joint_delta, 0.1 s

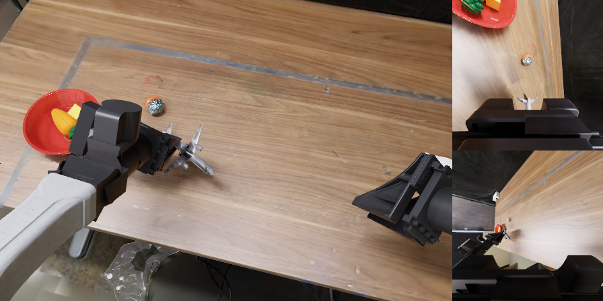R joints -6 97 85 -45 -42 21, 382 -164 199, 47 63 -62, -3 -69 -72, 46. L joints -5 101 66 -9 -2 -78, 474 175 102, 72 -2 -69, 66 -26 70, 13. Camera 155 3 751, 45 10 -89, 22 -98 0

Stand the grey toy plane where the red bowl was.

R499540489559373588502 L482451429678575441487
